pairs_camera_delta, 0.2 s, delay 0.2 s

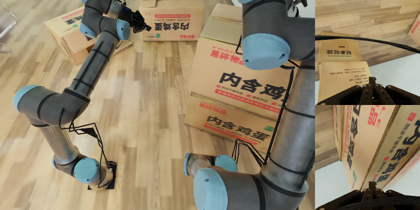R 425 -179 493, 77 19 61, 12 -98 15, 0. L -48 -403 835, 80 18 57, 0 -95 30, 0. Camera 1060, -2 -56 -83

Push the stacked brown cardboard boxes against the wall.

R: position x=-78 y=+107 z=+96 rotation rx=-7.1 ry=-12.3 rz=-24.6 grip=-1 | L: position x=+0 y=+0 z=+0 grip=+1
